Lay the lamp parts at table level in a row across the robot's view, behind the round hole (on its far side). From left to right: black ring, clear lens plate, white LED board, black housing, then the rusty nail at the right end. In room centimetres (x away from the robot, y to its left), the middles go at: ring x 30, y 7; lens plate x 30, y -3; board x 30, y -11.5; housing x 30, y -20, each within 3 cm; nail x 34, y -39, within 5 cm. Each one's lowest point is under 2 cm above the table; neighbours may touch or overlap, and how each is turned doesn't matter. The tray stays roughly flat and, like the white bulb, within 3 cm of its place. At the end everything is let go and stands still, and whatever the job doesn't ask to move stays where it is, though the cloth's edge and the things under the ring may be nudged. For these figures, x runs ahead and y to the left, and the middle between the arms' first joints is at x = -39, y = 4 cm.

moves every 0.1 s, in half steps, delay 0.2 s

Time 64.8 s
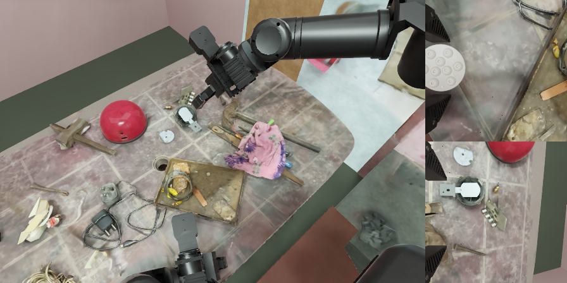C556 R495651396476587544576489564092e583568341 L488690283496598519598500521077e426609213

hold
L500500500500500500469
L500500500500500500469
L498504499500500500475
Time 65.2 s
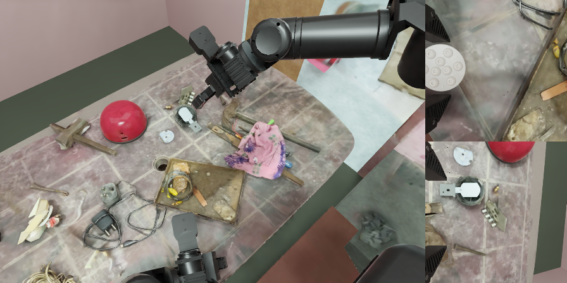C556 R495651396476587544576489564092e583568341 L488690283496598519598500521072e426608213

L499508494500500500481
L499508494500500500481
L499508494497498501481
L498498496
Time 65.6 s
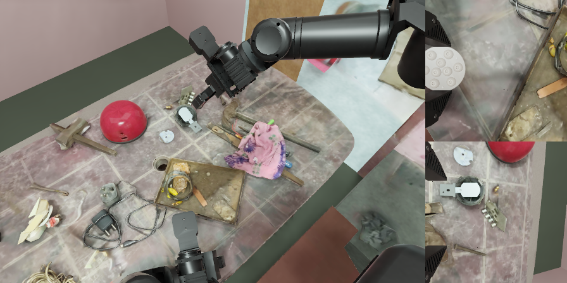C556 R495651396476587544576489564092e583568341 L488689284496598520598500520066e426608213

L496488499
L493474503500500500483
L491466506500500500489
L493460510500500500495e493464507
